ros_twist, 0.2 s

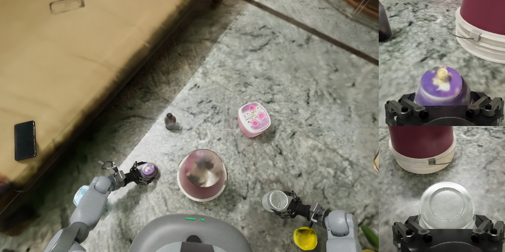R 323 -356 159, 28 57 -77, 90 -44 0, 90. L 412 271 23, 48 -60 -64, -78 -62 0, 96. Camera 151 27 1391, 37 5 -93, 13 -99 0

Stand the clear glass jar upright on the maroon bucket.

right_twist: {linear: {x: -0.001, y: 0.000, z: -0.005}, angular: {x: 0.00, y: 0.00, z: 0.00}}
right_gripper: {position: 0.048}
left_twist: {linear: {x: 0.000, y: 0.000, z: 0.000}, angular: {x: 0.00, y: 0.00, z: 0.00}}
left_gripper: {position: 0.097}
